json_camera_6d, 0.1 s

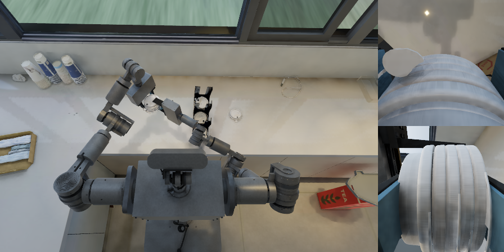R -170 -121 1086, -81 -47 34, 11 45 88, 47. L -228 -138 1114, 12 46 88, 56 -76 32, 78. Camera 1248, 1 -46 -89
{"right": {"position": [-0.170, -0.121, 1.086], "rotation": [0.569, -0.759, 0.316, 0.113, 0.453, 0.884], "gripper": 0.047}, "left": {"position": [-0.228, -0.138, 1.114], "rotation": [-0.818, -0.460, 0.345, 0.564, -0.762, 0.319], "gripper": 0.078}}

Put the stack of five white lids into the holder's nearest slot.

{"right": {"position": [-0.170, -0.121, 1.086], "rotation": [0.569, -0.760, 0.314, 0.116, 0.451, 0.885], "gripper": 0.043}, "left": {"position": [-0.229, -0.138, 1.114], "rotation": [-0.818, -0.460, 0.345, 0.564, -0.762, 0.319], "gripper": 0.082}}
